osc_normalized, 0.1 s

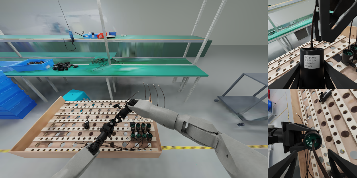R 549 204 261, -24 68 -70, 84 -22 -50, 65. L 535 249 215, 92 -37 -15, -40 -87 -29, 46. Base. Camera 157 59 927, 77 0 -64, 0 -100 0

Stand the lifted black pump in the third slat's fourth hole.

[0.015, 0.001, 0.018, 0.003, -0.006, -0.002, -0.48, 0.002, 0.001, 0.005, -0.002, -0.006, 0.001, 0.25, 0.000, 0.000, 0.000]
